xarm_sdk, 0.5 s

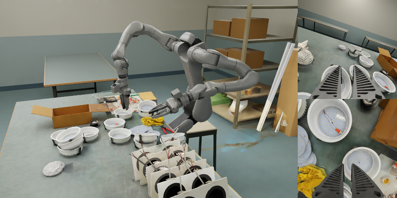R 428 -136 95, -7 -4 -100, 39 -92 0, 22. L 369 269 196, 94 -2 -33, 9 -95 30, 35. Camera 894 1617 823, -33 -88 -34, -94 35 0
right.set_servo_cartesian([427.5, -135.9, 94.7, 179.8, 4.6, 23.1])
right.set_gripper_position(158)
left.set_servo_cartesian([369.1, 268.7, 196.4, 137.6, -63.5, 44.6])
left.set_gripper_position(247)

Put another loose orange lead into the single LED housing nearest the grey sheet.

right.set_servo_cartesian([390.4, -176.8, 98.1, 180.0, 4.2, 9.0])
right.set_gripper_position(166)
left.set_servo_cartesian([369.1, 268.4, 196.4, 137.6, -63.5, 44.7])
left.set_gripper_position(253)
